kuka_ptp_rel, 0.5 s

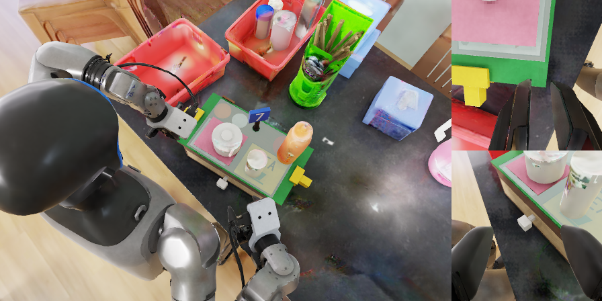R joints 50 -30 -46 -45 35 20 69, 108 -185 180, 54 68 -49, 72 -68 -14, 55. L joints -90 54 -80 -32 -67 64 -13, 205 33 141, 6 -31 -95, -99 8 -9, 15. Camera -4 -202 809, 31 15 -94, 43 -90 -1

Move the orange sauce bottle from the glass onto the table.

R: PTP_REL {A1 -7.52, A2 -12.41, A3 -14.53, A4 3.15, A5 18.39, A6 16.41, A7 -15.98}
R: GRIP(78.5)
L: GRIP(14.2)
